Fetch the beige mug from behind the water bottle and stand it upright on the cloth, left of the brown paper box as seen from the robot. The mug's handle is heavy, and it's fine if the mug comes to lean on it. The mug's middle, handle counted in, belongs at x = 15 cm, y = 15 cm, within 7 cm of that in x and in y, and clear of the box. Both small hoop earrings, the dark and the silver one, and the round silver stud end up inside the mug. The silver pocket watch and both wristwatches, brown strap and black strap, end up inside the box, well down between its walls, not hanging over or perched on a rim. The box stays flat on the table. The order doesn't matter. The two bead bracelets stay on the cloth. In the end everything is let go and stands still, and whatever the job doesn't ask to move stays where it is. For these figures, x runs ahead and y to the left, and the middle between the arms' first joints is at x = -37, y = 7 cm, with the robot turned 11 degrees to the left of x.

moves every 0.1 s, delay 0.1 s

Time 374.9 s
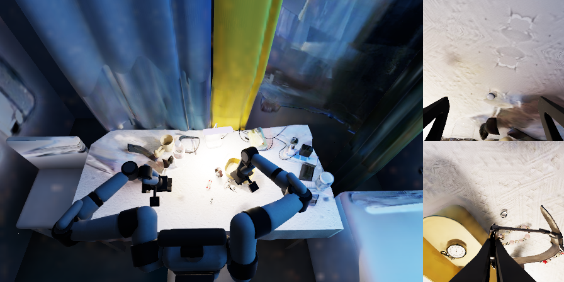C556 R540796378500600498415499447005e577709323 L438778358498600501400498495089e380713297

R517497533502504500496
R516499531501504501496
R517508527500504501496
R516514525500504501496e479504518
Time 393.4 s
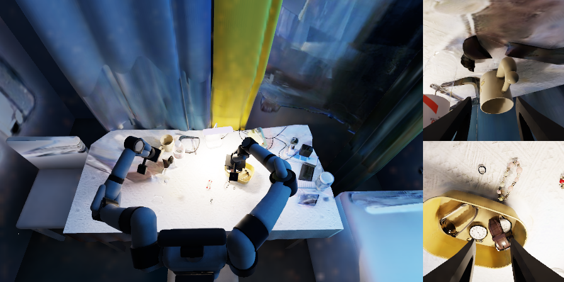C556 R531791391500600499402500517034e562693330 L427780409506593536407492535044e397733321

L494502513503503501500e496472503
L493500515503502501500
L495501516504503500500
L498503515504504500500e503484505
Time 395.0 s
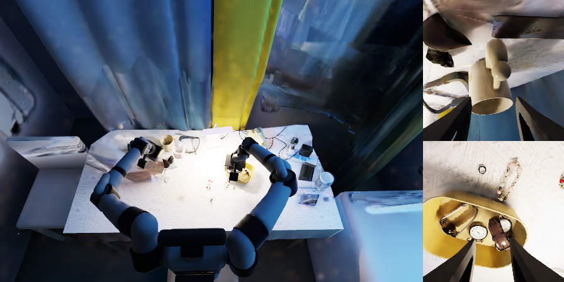C556 R531791391500600499402500517034e562693330 L425791423510588547413485547044e402718328

L504498507502502499500
L503499505503502499500
L502502503e506489504
L501504503e509487505
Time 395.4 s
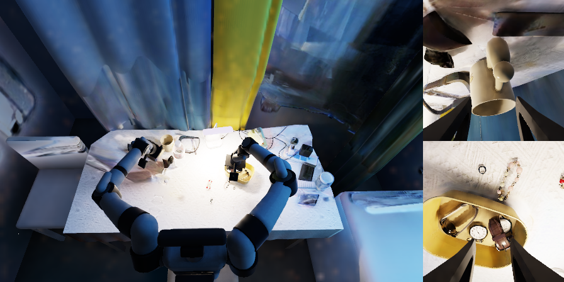C556 R531791391500600499402500517034e562693330 L426791425512587548414485549044e404716329

L499502504501501501500
L504498508503502500500
L503500505
L501503503e509492505
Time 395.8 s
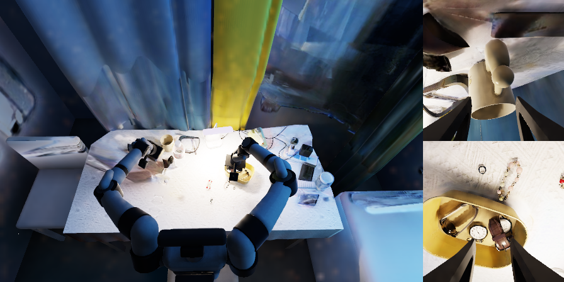C556 R531791391500600499402500517034e562693330 L426793426512586549415483549044e406714330

L502504503501502499500e511490506
L504501503
L505498504
L503497503
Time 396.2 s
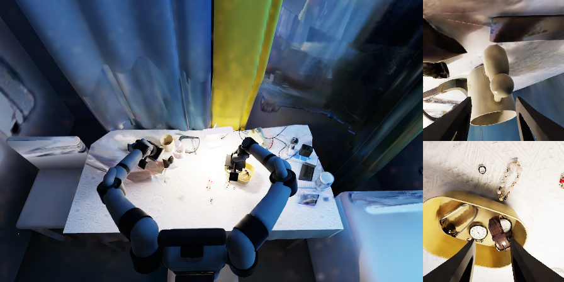C556 R531791391500600499402500517034e562693330 L425796427512586550415483551044e409712332

L502497502e504495502
L501497501e503495501
L502496501
L503499501
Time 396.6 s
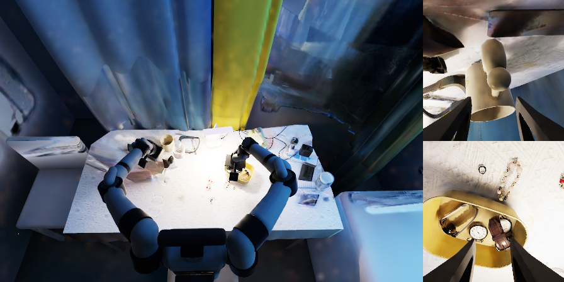C556 R531791391500600499402500517034e562693330 L425794428512585550415483550044e410711332

hold
hold
hold
hold
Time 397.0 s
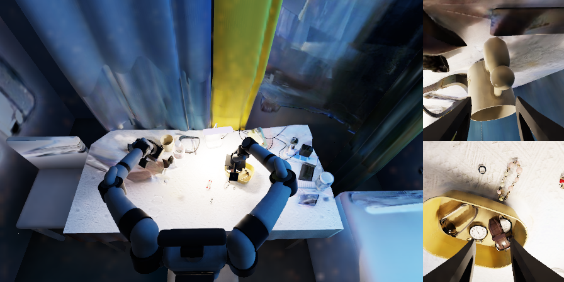C556 R531791391500600499402500517034e562693330 L426794428513585550415483551044e410711332

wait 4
L501501505501498500500
L501502510502496500500
L503508510501497500500
L502512509e518505510
L502515504e518503509
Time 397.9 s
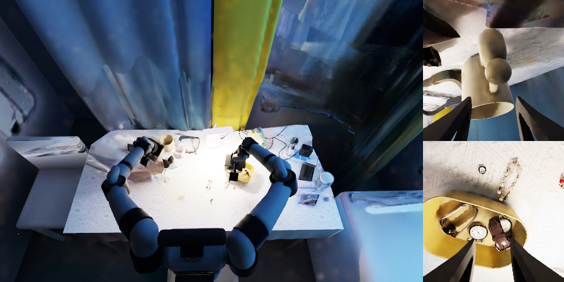C556 R531791391500600499402500517034e562693330 L426795432512584553414483547044e413712334

L504512503
L505508506
L504508506
L502510502
